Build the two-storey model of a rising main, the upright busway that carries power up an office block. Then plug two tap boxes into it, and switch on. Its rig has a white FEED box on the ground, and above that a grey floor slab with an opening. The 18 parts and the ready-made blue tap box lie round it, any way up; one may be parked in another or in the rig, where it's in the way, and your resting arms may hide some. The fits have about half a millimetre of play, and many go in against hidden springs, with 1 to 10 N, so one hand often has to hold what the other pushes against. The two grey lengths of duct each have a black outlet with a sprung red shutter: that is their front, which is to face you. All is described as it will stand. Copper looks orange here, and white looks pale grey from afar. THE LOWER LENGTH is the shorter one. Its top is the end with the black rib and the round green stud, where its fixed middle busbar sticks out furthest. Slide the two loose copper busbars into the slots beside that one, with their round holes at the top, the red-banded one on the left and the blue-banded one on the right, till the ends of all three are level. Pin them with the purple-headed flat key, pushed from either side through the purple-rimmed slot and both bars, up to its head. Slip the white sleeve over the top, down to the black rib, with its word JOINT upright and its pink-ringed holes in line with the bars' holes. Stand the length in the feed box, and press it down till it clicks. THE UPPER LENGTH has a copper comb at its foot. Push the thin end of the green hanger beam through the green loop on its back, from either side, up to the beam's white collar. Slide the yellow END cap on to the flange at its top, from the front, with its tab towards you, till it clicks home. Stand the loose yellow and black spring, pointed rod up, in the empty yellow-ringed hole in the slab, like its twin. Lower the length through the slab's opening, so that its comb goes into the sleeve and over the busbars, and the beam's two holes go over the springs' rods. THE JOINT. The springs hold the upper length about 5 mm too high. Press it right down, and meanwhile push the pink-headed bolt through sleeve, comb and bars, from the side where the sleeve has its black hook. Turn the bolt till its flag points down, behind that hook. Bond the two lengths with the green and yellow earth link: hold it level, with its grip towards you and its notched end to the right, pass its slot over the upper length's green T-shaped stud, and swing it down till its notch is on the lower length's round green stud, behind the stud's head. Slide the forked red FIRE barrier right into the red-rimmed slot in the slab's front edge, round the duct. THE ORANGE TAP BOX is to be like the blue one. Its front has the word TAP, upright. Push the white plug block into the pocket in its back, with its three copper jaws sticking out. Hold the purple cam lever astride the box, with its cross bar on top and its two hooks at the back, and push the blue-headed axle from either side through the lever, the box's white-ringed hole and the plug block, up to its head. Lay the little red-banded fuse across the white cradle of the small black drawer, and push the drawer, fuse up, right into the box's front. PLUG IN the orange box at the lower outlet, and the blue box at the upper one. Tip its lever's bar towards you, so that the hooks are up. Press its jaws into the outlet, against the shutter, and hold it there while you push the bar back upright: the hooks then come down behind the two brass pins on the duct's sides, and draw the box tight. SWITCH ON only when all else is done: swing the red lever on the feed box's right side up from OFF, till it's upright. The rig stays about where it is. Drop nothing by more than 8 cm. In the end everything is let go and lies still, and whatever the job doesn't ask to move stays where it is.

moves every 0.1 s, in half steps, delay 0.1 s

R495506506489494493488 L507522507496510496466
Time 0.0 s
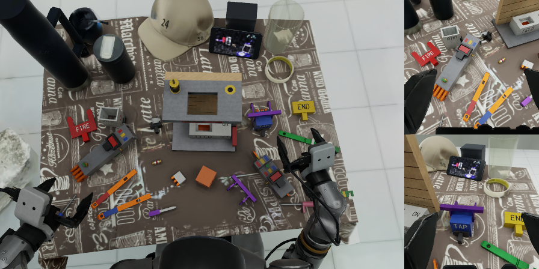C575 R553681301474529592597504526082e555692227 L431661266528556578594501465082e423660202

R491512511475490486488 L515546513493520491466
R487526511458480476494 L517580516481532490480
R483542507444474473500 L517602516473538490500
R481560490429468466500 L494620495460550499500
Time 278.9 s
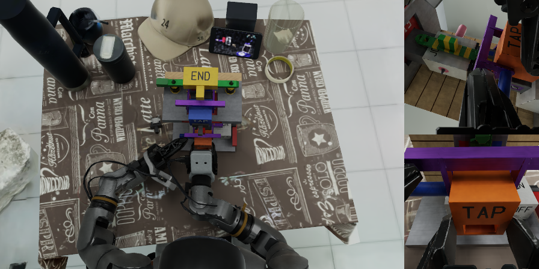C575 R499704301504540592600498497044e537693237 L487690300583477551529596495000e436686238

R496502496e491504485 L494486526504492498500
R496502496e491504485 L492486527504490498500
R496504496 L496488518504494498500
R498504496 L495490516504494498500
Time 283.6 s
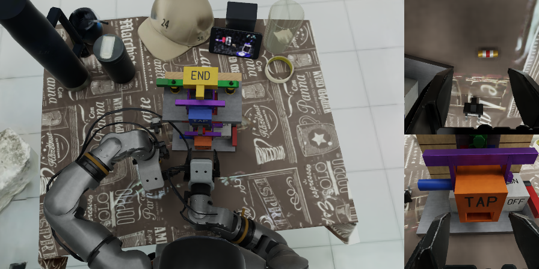C575 R498701296503540592600500496057e537694236 L467706289507600500403506477051e432652258

L487502507501494506500
L493500507
L495498508
L493498507
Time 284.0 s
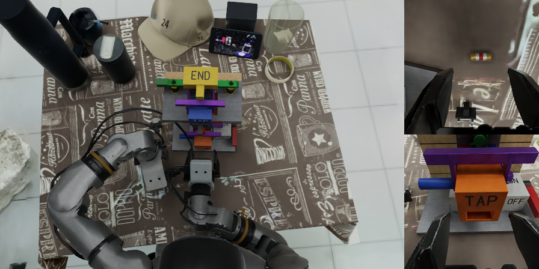C575 R498701295503540592600500496057e537694236 L465707289501600499403501475051e433653259

L495498506
L498498504
hold
hold
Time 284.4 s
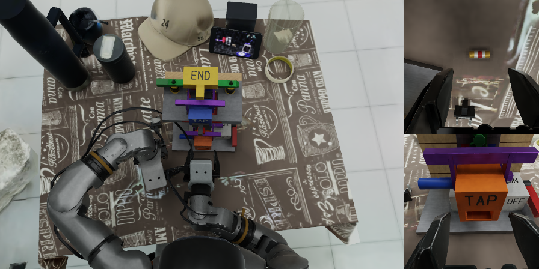C575 R498701295503540592600500496057e537694236 L465707289501600499403501474051e433653259

hold
L500516502500500500490
L498530502500500500490
L498538500500500502494
L498528498
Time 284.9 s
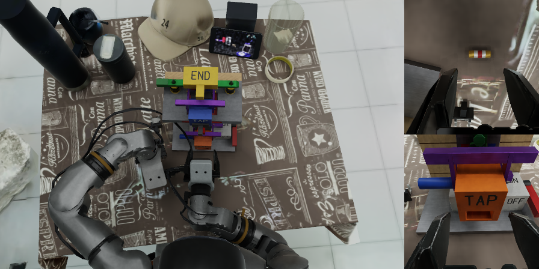C575 R498701295503540592600500496057e537694236 L464709290501600500404501474042e433654259

L500522498
L500522498
L502522496
L500520496
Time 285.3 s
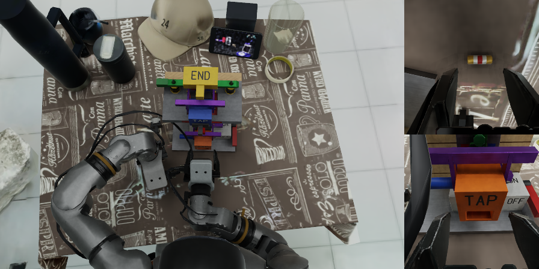C575 R498701295503540592600500496057e537694236 L464712290500600500403500474042e434655259

L500518496
L502516496e504498504
L502516496e504498504
L502516496
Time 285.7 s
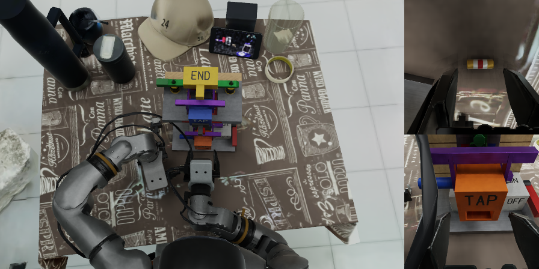C575 R498701295503540592600500496057e537694236 L464715290500600501404500474042e434656259

L502512496
L502508496
L501506494498500500460
L501506494498500500460
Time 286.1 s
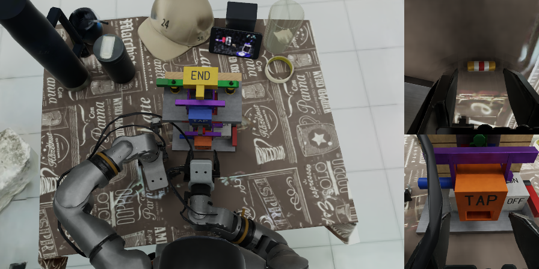C575 R498701295503540592600500496057e537694236 L464716290500600501403500474034e435656260

L501506494498500500473
L500504496498500500476
L500504496498500500476
L500504496498500500476
L500504496
L500504496
L500504496
L500504496
L500504496
L500504496
L500504496
L500504496
L498482496
L496460498500502500490
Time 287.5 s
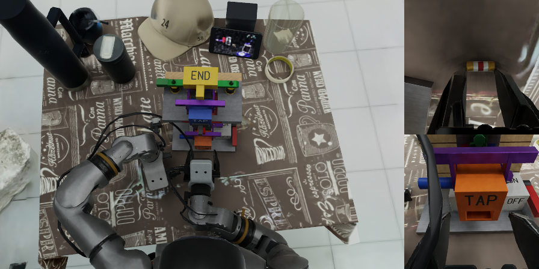C575 R498701295503540592600500496057e537694236 L464716290500600501404500473025e434655260

L477440506508500503490
L466432517514500503490
L450430542527500508490
L442428563537500511490
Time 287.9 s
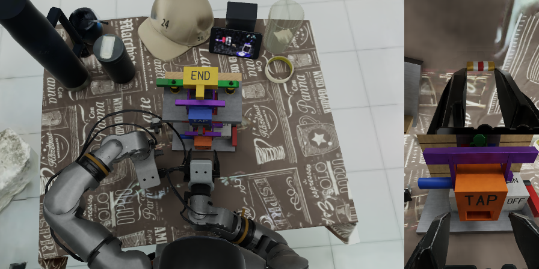C575 R498701295503540592600500496057e537694236 L458708292497600505404498472025e432651257

L453446600555504517490
L469464624567506518490
L507498627571510516490
L534520617569512514490
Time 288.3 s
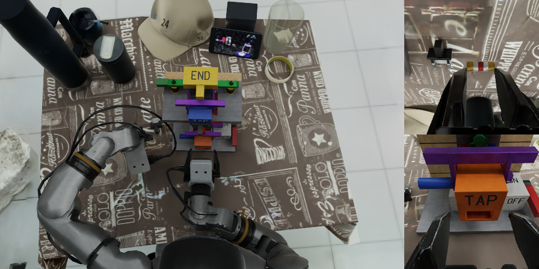C575 R498701295503540592600500496057e537694236 L452702307489593535403498475025e431650257

L551528585557512511490
L547524558543510508490
L529512533528504504490
L516500521518502502490
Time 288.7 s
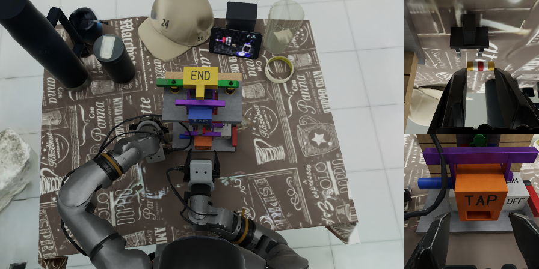C575 R498701295503540592600500496057e537694236 L460709319488580559402499481025e435658260

L503490514510500501490
L503490510506500501490
L501490508
L501490508
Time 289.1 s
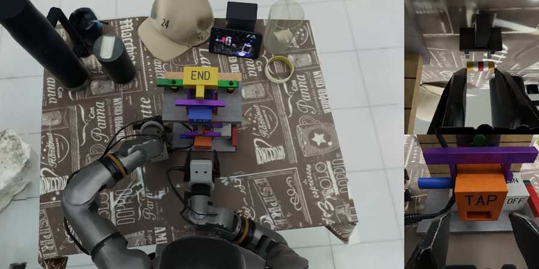C575 R498701295503540592600500496057e537694236 L462710321488576564402500482025e437660261

L499490506
L501490506
L501490506
L502492504
L502494504
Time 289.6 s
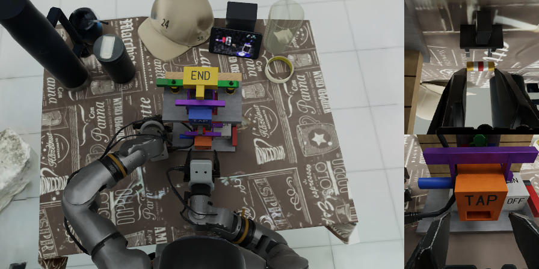C575 R498701295503540592600500496057e537694236 L462710321488576564402500482025e437660261

L502494502
L502496502
hold
hold
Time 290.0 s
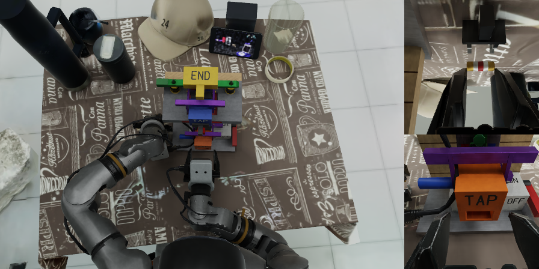C575 R498701295503540592600500496057e537694236 L462709321488575565402500482025e437660261

hold
L498510500
L498518498
L498524498
L496526496
L496520496
L496514498
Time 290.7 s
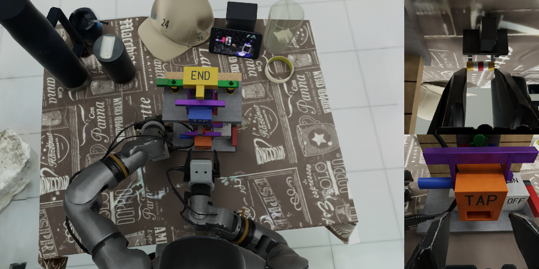C575 R498701295503540592600500496057e537694236 L462712322488575566402501482025e437661261

L498510498
L498508496
L496508496498502502514
L498508496498502502507
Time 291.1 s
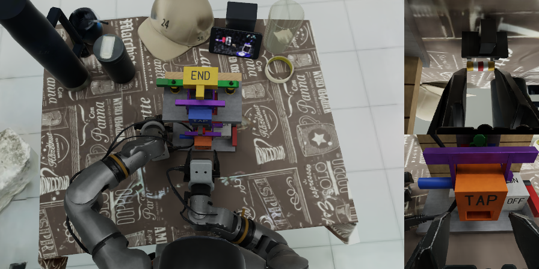C575 R498701295503540592600500496057e537694236 L462712322488575566402501482026e437662261

L498506496
L496504496
L498502498
hold
